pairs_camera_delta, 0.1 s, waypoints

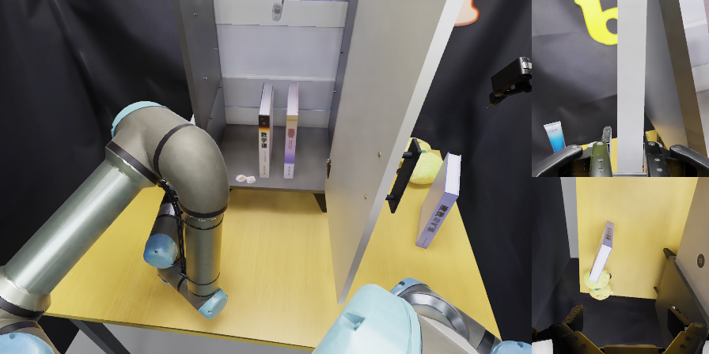R 422 -128 572, 2 25 97, -100 -1 2, 87. L -235 -26 1030, 6 -69 72, 97 22 13, 28. Camera 908, 0 -69 -73

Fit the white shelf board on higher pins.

R: grip=+1 | L: position x=+0 y=-4 z=+1 rotation rx=+0.1 ry=+0.1 rz=+0.0 grip=-7
